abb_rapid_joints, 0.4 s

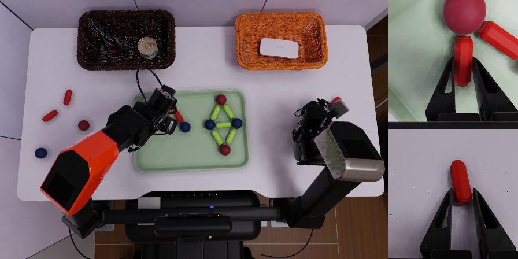R joints -3 119 -15 -71 -41 25, 342 -470 13, 55 -74 -38, -80 -59 0, 22. L joints -38 116 -74 26 4 -11, 318 91 22, 31 -16 -94, -47 -88 0, 20. Camera 145 -2 874, 15 -1 -99, -2 -100 0
T_ROB_R: MoveAbsJ [-2.6,119.1,-15.4,-70.7,-41.4,25.0], vmax, fine, tool0;
T_ROB_R: g_MoveTo 22.2;
T_ROB_L: MoveAbsJ [-37.8,115.8,-74.0,26.4,4.2,-11.2], vmax, fine, tool0;
T_ROB_L: g_MoveTo 19.5;

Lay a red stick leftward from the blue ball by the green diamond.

T_ROB_R: MoveAbsJ [-2.3,117.8,-14.6,-71.0,-41.3,25.0], vmax, fine, tool0;
T_ROB_R: g_MoveTo 0.0;
T_ROB_L: MoveAbsJ [-37.8,111.7,-74.1,26.9,4.2,-11.3], vmax, fine, tool0;
T_ROB_L: g_MoveTo 35.5;
